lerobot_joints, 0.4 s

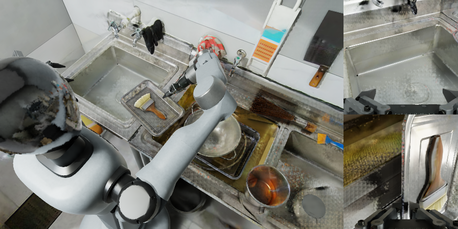R joints -144 -85 68 53 -82 33 74, 502 46 208, -42 53 -74, -78 20 59, 11. L joints 143 -52 -114 -121 -53 34 51, 308 469 320, 76 -30 -58, -38 -92 -3, 102. Camera -53 -355 1132, 45 29 -85, 54 -84 -1
{"right_j1.pos": -143.5, "right_j2.pos": -85.0, "right_j3.pos": 68.3, "right_j4.pos": 52.5, "right_j5.pos": -82.4, "right_j6.pos": 33.0, "right_j7.pos": 73.5, "right_grip.pos": 11, "left_j1.pos": 142.9, "left_j2.pos": -51.5, "left_j3.pos": -113.9, "left_j4.pos": -120.8, "left_j5.pos": -52.5, "left_j6.pos": 33.6, "left_j7.pos": 51.0, "left_grip.pos": 100}

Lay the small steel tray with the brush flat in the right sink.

{"right_j1.pos": -136.3, "right_j2.pos": -76.4, "right_j3.pos": 70.3, "right_j4.pos": 63.6, "right_j5.pos": -72.0, "right_j6.pos": 42.0, "right_j7.pos": 65.0, "right_grip.pos": 0, "left_j1.pos": 142.9, "left_j2.pos": -51.5, "left_j3.pos": -113.9, "left_j4.pos": -120.8, "left_j5.pos": -52.5, "left_j6.pos": 33.6, "left_j7.pos": 51.0, "left_grip.pos": 100}
